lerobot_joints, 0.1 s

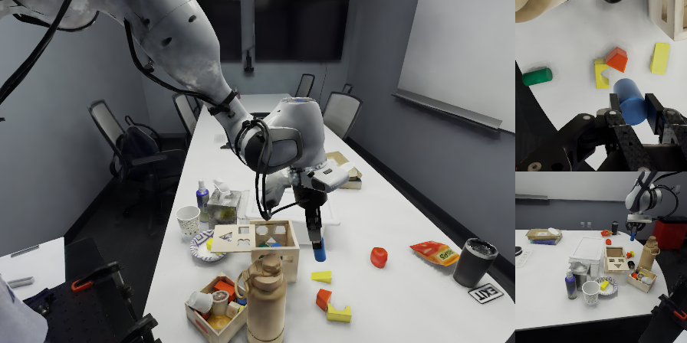R joints 5 33 -26 -116 11 155 27, 588 -242 232, 8 -19 -98, 80 60 -5, 30. Camera 156 -482 666, 62 64 -46, 72 -69 0
{"j1.pos": 5.3, "j2.pos": 33.2, "j3.pos": -25.6, "j4.pos": -116.3, "j5.pos": 10.5, "j6.pos": 154.6, "j7.pos": 26.8, "grip.pos": 34}

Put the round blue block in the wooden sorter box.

{"j1.pos": 14.9, "j2.pos": 31.3, "j3.pos": -31.3, "j4.pos": -119.7, "j5.pos": 8.1, "j6.pos": 154.0, "j7.pos": 39.4, "grip.pos": 0}
